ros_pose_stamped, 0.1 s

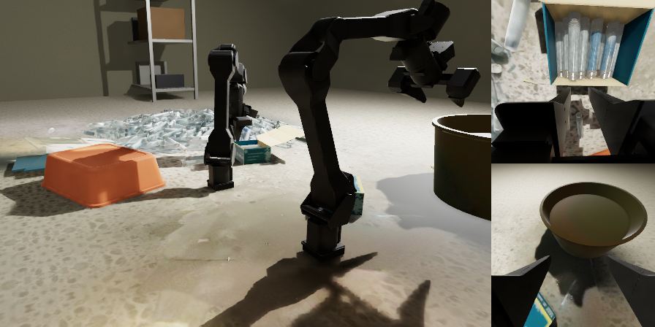R 351 -222 289, 76 1 -65, 2 -100 0, 86. L 201 486 87, 0 0 -100, -17 -99 0, 27. Camera -483 -732 389, 49 82 -28, 86 -51 0
right_pose: {position: {x: 0.3511, y: -0.2219, z: 0.2887}, orientation: {x: -0.908, y: -0.008, z: -0.418, w: 0.004}}
right_gripper: {position: 0.0860}
left_pose: {position: {x: 0.2010, y: 0.4858, z: 0.0867}, orientation: {x: -0.996, y: 0.086, z: -0.002, w: 0.000}}
left_gripper: {position: 0.0267}

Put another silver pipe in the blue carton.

left_pose: {position: {x: 0.1253, y: 0.4919, z: 0.0818}, orientation: {x: -0.998, y: 0.060, z: 0.002, w: 0.000}}
left_gripper: {position: 0.0278}
